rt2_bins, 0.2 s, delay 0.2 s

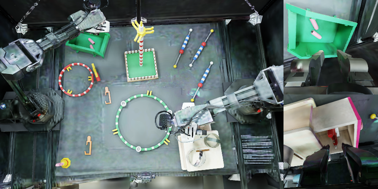R -103 -203 131, -5 -39 -92, 99 -13 1, 23. L 331 244 132, 27 40 -87, -1 91 42, 25. Camera -165 19 1052, 21 -1 -98, -4 -100 0

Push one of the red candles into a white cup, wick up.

0 128 127 127 128 128 128 163 128 128 128 128 128 128 146
